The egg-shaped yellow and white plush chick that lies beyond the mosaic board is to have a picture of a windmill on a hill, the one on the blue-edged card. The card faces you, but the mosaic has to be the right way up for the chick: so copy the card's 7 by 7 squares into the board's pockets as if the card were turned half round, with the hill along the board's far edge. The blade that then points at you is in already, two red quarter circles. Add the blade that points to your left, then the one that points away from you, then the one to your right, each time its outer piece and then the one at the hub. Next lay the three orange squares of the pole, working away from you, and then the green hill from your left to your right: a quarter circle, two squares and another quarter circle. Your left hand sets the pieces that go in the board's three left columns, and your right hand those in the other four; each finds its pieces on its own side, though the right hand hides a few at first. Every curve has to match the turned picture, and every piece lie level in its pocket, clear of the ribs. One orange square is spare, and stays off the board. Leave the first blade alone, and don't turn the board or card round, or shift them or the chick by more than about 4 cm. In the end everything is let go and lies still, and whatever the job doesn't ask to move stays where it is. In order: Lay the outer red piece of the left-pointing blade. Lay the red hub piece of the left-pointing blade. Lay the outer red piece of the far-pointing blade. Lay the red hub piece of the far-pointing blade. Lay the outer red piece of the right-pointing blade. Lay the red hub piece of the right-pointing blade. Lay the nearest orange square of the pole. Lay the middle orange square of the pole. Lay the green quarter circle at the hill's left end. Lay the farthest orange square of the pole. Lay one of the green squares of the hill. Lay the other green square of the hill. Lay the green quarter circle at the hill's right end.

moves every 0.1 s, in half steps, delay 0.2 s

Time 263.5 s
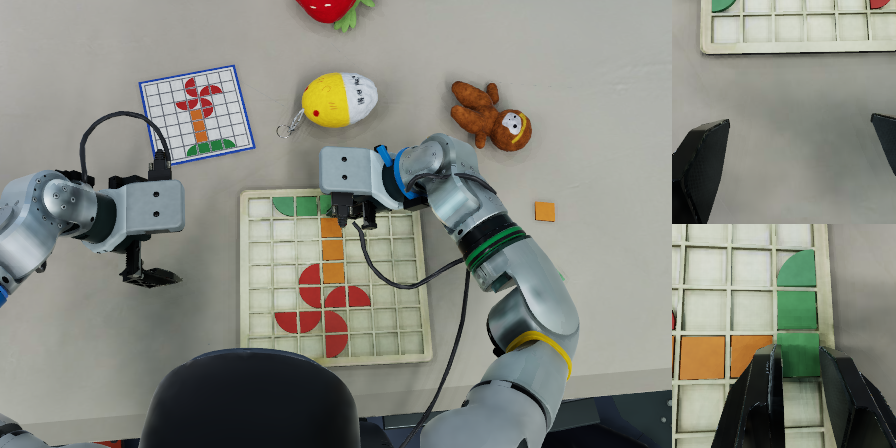C569 R511713337439579505495489599024e557670292 L469704320557582508508504400081e422657275

hold
hold
hold
R502504500
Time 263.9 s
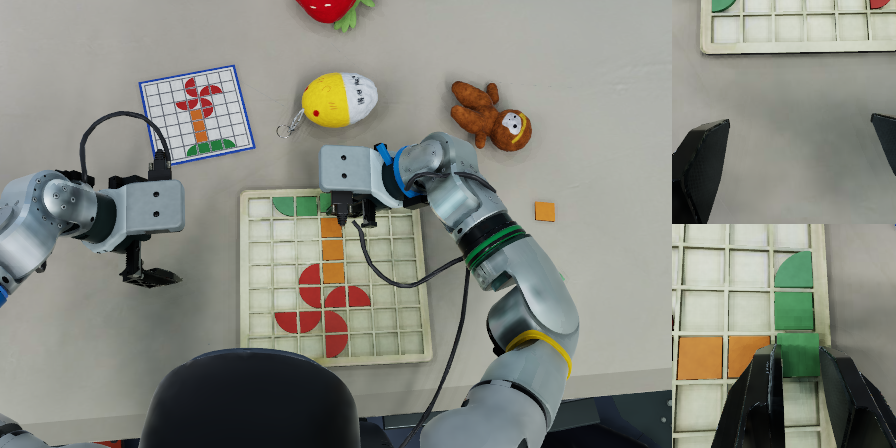C569 R511713337440579506495489599024e557670292 L469704320557582508508504400081e422657275

R502506500
R500506500
R498506498
R498506498
R498504498
R498504496
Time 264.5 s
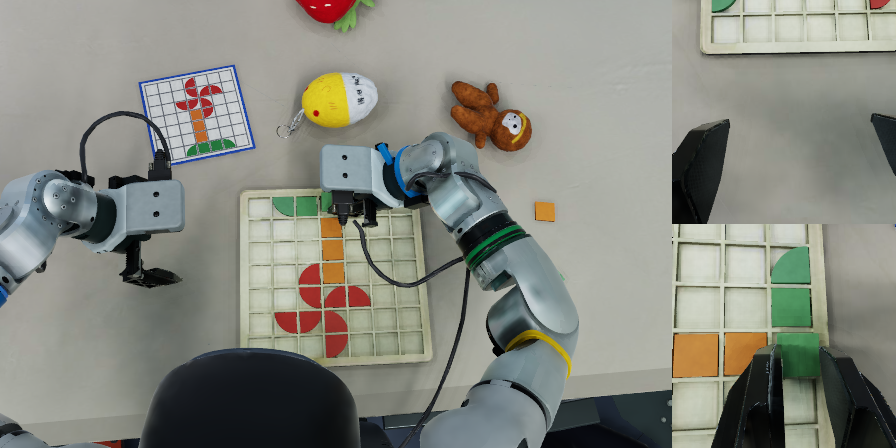C569 R511714338440580506495488599024e556670292 L469704320557582508508504400081e422657275

R498504496
R498504496
R498504496
hold
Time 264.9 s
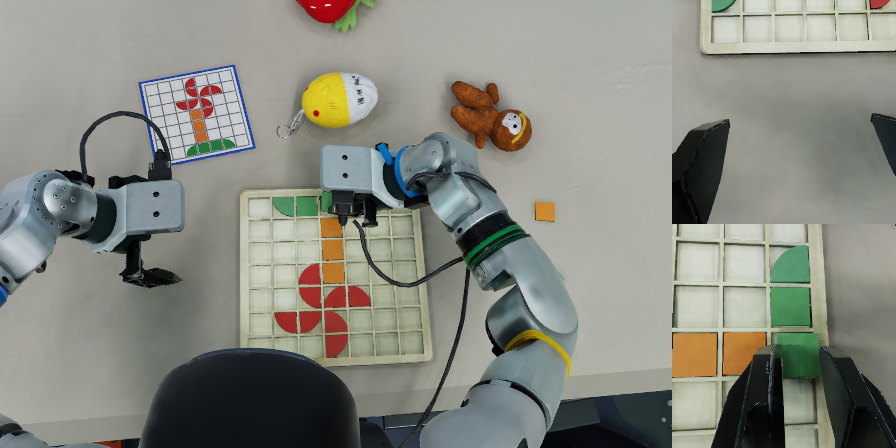C569 R511714338440580506495488599024e556670292 L469704320557582508508504400081e422657275

hold
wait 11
R500500500500500500514
R500500500500500500508
hold
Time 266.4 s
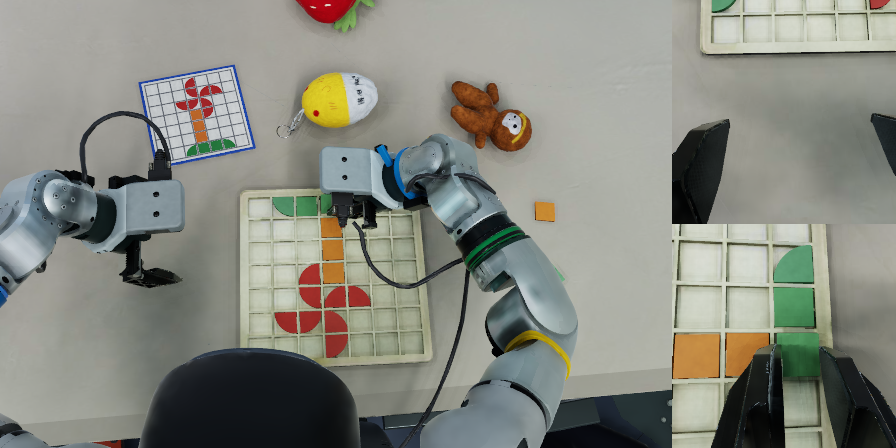C569 R511714338440579506495489599026e556670292 L469704320557582508508504400081e422657275

hold
hold
hold
R500492498
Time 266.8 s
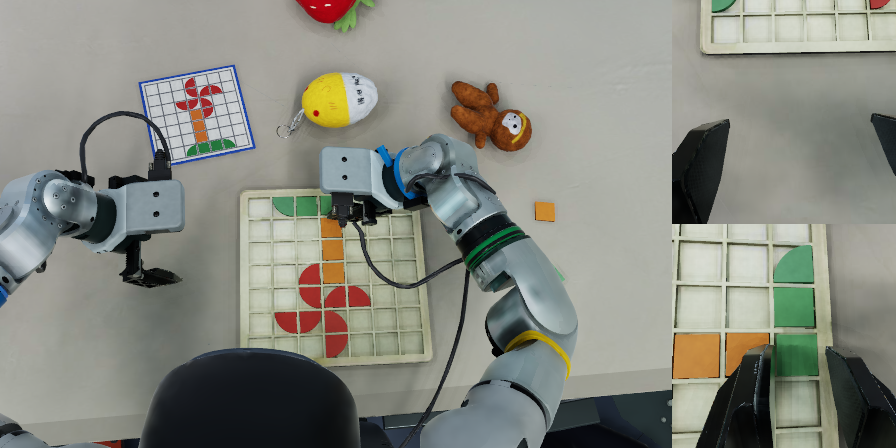C569 R511714338440579506495489599032e557670292 L469704320557582508508504400081e422657275

R500482498
R510472497500512500500
R522464497500522502500
R539468490500544506514
R551476485500560506514
